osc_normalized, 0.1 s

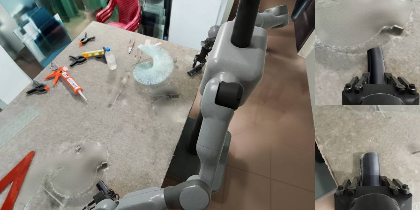R 185 -393 20, 20 35 -92, 87 -49 1, 39. L 377 625 18, 43 -25 -87, -51 -86 0, 34. Camera 67 662 1097, 20 -50 -84, -93 -38 0

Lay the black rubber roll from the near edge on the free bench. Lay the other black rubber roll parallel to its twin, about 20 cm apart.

[0.001, 0.006, 0.032, 0.000, 0.000, 0.000, 1.00, 0.003, -0.010, 0.022, 0.000, 0.000, 0.000, 1.00]
